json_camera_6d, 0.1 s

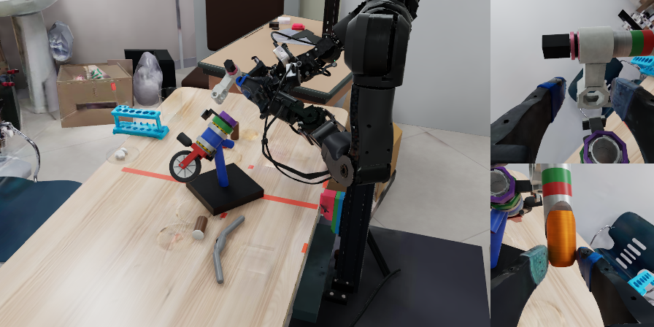R 0 -193 1307, -82 34 -46, -53 -75 39, 24. L -9 -181 1193, -78 -47 41, 27 33 90, 38. Camera 776, 0 -84 -55
{"right": {"position": [0.000, -0.193, 1.307], "rotation": [0.217, -0.565, -0.796, -0.534, -0.751, 0.387], "gripper": 0.024}, "left": {"position": [-0.009, -0.181, 1.193], "rotation": [0.558, -0.820, 0.128, 0.273, 0.327, 0.905], "gripper": 0.038}}

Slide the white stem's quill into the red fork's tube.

{"right": {"position": [-0.002, -0.195, 1.306], "rotation": [0.226, -0.562, -0.795, -0.528, -0.757, 0.385], "gripper": 0.000}, "left": {"position": [-0.009, -0.181, 1.193], "rotation": [0.558, -0.820, 0.128, 0.273, 0.327, 0.905], "gripper": 0.039}}
